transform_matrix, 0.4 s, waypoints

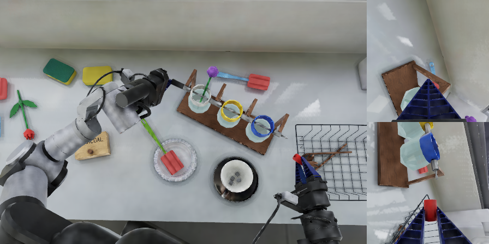R 461 -266 146, 79 55 -27, 41 -14 90, 22. L 515 213 155, 71 -9 -70, 70 -1 71, 0. Camera 196 3 1002, 24 12 -96, 45 -89 0
right matrix: -0.462 0.406 0.789 0.461 0.821 -0.140 0.553 -0.266 0.335 0.903 -0.269 0.146; gripper: 0.022
left matrix: 0.070 0.705 0.706 0.515 0.996 -0.012 -0.087 0.213 -0.053 0.710 -0.703 0.155; gripper: 0.000

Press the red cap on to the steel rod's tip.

right matrix: -0.578 0.274 0.769 0.502 0.800 0.001 0.600 -0.234 0.163 0.962 -0.220 0.156; gripper: 0.000
